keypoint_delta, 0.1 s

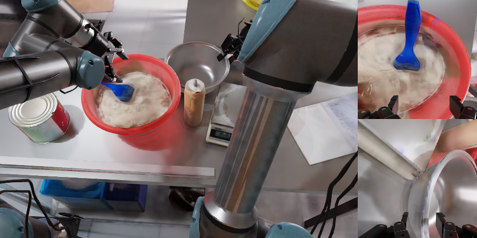R 166 692 694, -63 76 -15, -74 -65 -18, 46. L -185 600 561, 40 90 15, 17 -24 96, 79. Camera 781, -1 85 53, 100 1 0

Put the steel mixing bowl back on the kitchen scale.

R500500500497497499503503501 L434492511482517491443511491
